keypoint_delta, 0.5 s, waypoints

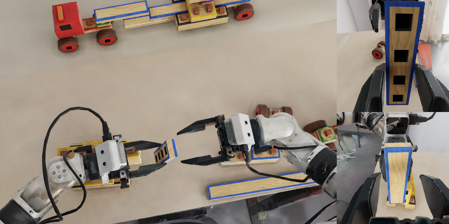R 30 709 170, -98 9 -19, -20 -10 98, 47. L -18 739 161, 96 16 21, 20 10 -98, 31. Camera 929, 0 95 32, 100 0 0

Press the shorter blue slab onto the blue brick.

R482501497501499494499497502 L502500499494497528506503468
